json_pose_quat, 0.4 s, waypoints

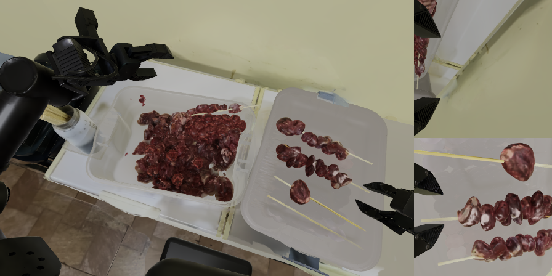R 402 -366 227, 44 30 -85, 89 -26 37, 43. L 572 286 371, 69 -42 -59, 24 -64 73, 84. Camera 155 26 862, 41 13 -90, 29 -96 0
{"right": {"position": [0.402, -0.366, 0.227], "rotation": [0.022, 0.745, 0.607, 0.274], "gripper": 0.043}, "left": {"position": [0.572, 0.286, 0.371], "rotation": [0.338, 0.852, 0.261, 0.302], "gripper": 0.084}}

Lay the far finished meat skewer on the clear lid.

{"right": {"position": [0.415, -0.330, 0.297], "rotation": [0.074, 0.713, 0.630, 0.299], "gripper": 0.045}, "left": {"position": [0.572, 0.286, 0.370], "rotation": [0.338, 0.852, 0.260, 0.303], "gripper": 0.085}}
